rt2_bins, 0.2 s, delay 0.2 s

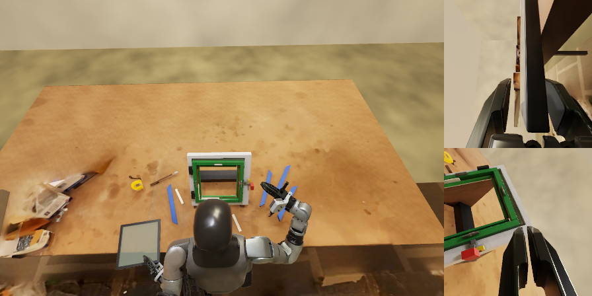R 233 -184 287, 62 79 1, 43 -34 84, 4. L -6 330 1, 65 76 -1, -1 -1 -100, 35. Camera -81 -14 1034, 55 0 -84, 0 -100 0

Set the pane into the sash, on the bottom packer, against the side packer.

0 128 129 128 128 128 128 245 128 128 128 128 128 128 163
